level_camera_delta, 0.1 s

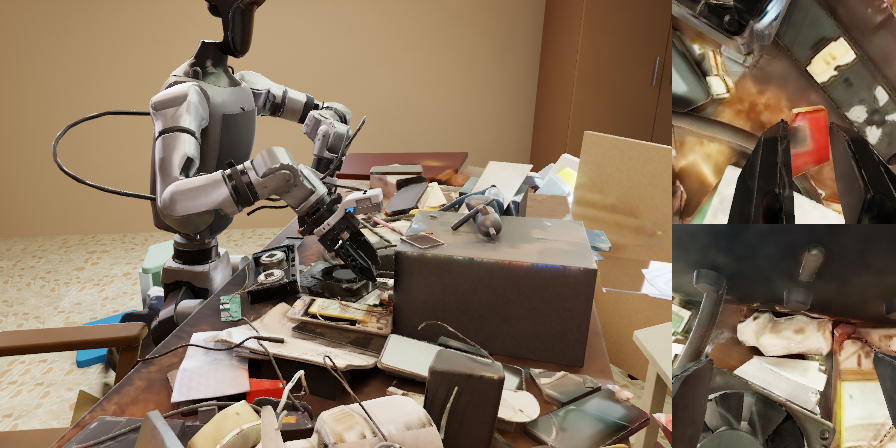R 56 377 883, 67 72 -17, -15 -10 -98, 78. L -57 386 1101, -30 93 -20, -58 -1 81, 20. Camera 443, 0 33 95, 100 0 0

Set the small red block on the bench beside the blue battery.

R500500500500500500501 L502493537498499501480
